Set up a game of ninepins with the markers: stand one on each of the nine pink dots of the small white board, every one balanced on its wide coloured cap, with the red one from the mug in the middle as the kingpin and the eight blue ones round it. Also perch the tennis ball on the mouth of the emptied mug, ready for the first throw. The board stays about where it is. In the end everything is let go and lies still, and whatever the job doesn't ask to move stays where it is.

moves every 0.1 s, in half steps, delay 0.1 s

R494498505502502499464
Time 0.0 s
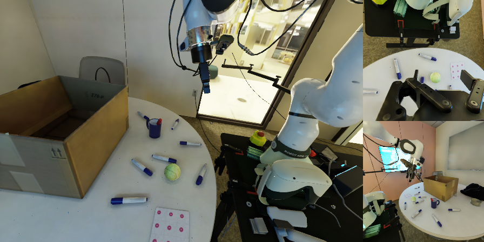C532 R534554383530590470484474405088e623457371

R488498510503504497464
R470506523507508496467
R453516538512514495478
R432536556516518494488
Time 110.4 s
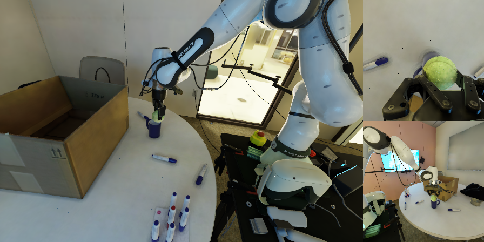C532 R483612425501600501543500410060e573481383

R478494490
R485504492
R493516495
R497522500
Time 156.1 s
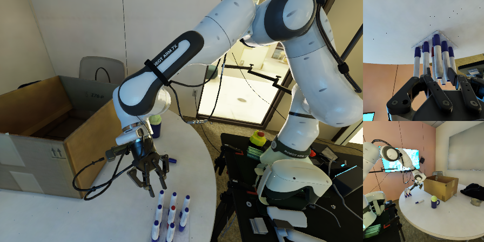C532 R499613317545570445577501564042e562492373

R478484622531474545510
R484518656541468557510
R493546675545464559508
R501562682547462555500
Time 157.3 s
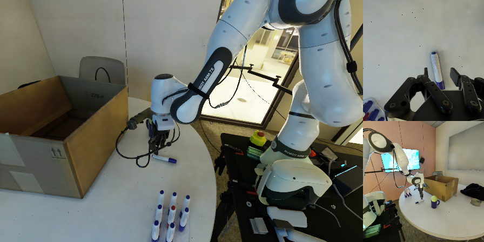C532 R491629378501600500544500590052e572480377

R482556497
R478546493
R477536491
R477530488
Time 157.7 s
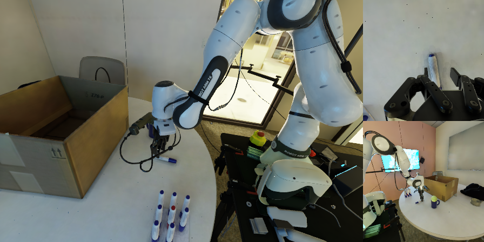C532 R493636380501600501540499592052e569484381

R477526488e483530536
R478526490e483530538
R479526491
R480528496498506501500
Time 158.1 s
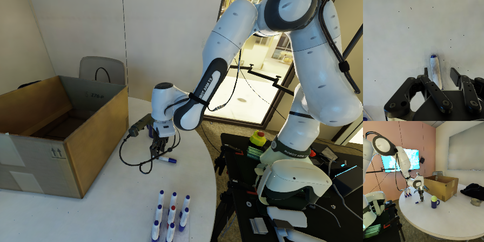C532 R492637380501600501539499592052e568485382

R481526493
R478522490
R480520489
R478518490
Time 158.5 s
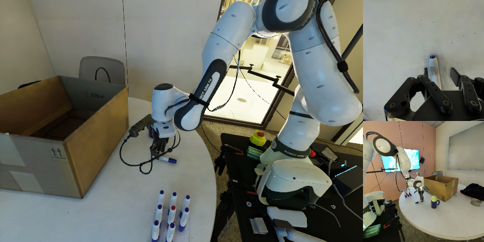C532 R492638380501600501540499592052e568486383

R478518490
R482518492
R489514496
R494510500
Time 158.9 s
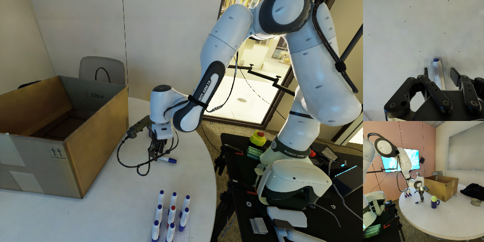C532 R490640379500600501541499591052e567488384

hold
hold
R502494499
R502494499
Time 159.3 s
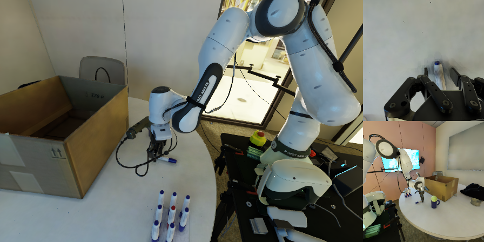C532 R489641379500600500542500591052e566490385

R503494500
R504494502
R504496502
R504496502
R504496502
R504496502
R504496502
R504496502
R504496502
R506496500
R506498500
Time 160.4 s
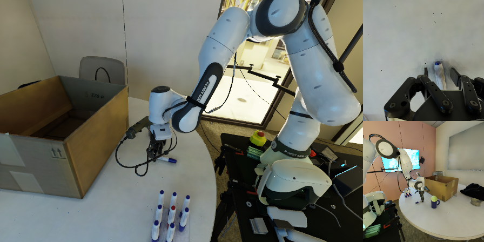C532 R489641379500600500542500591052e566489385

R504500502
hold
hold
hold
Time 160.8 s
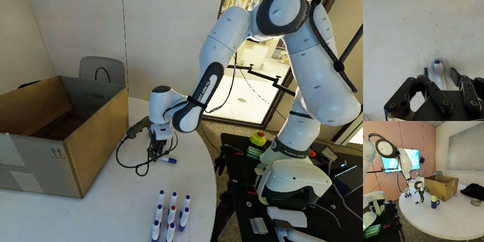C532 R490640379500600500542500591052e566489385

hold
R500500500500500500460
R500500500500500500460
R500500500500500500460
R500500500500500500461
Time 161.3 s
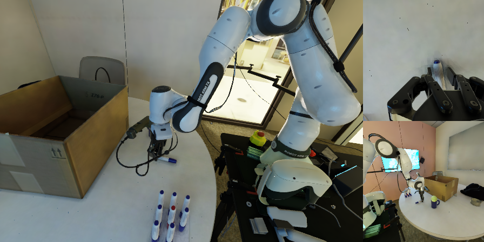C532 R490640379500600500542500591039e566489385

R499500498500500500472
R499500498500500500482e500502513
R499500498500500500483e502502514
R499500498500500500483
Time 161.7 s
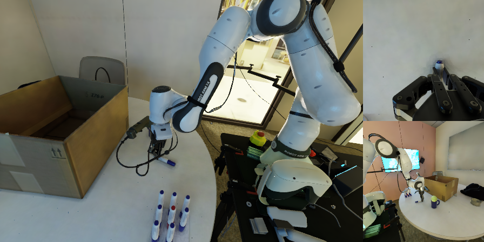C532 R490640379500600501542499591017e566489385

R500500497499500498483
hold
hold
R502504499
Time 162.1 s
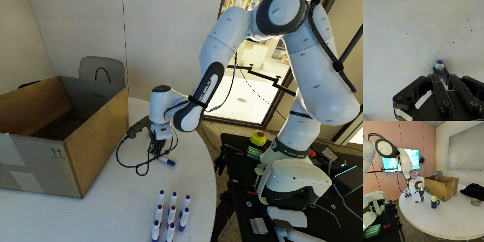C532 R489640379500600500541500591017e567489386

R502504499
R500504500
R499504498
R497504500
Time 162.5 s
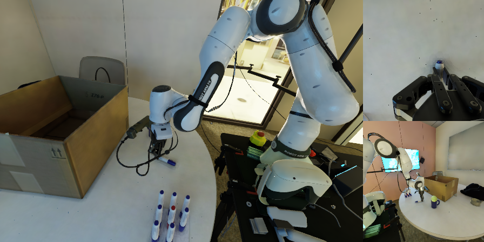C532 R490640379501600500541499591017e567489387

R497504500
R496504501
R496502501
R494502502
R496500501
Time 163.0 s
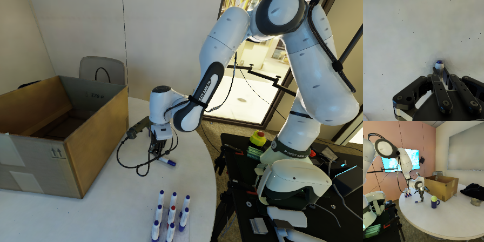C532 R490640379501600500541499591017e567489387

hold
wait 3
R500490500
R500480500
R520466501
